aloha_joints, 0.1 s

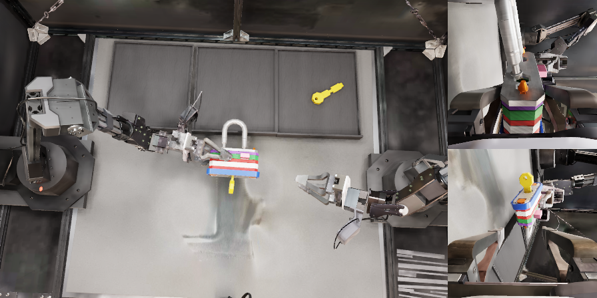R joints 36 -25 74 -108 49 51, -19 -169 149, 21 91 -35, 15 32 93, 48. L joints 18 26 50 30 -76 -97, 39 9 106, -18 -98 -1, 1 -1 100, 38. Camera -164 10 1061, 23 1 -97, 5 -100 0
[0.313, 0.450, 0.879, 0.517, -1.322, -1.687, 0.73, 0.626, -0.434, 1.300, -1.891, 0.854, 0.899, 0.92]

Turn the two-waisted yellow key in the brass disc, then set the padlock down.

[0.313, 0.450, 0.879, 0.517, -1.322, -1.687, 0.00, 0.626, -0.426, 1.298, -1.877, 0.840, 0.871, 0.93]
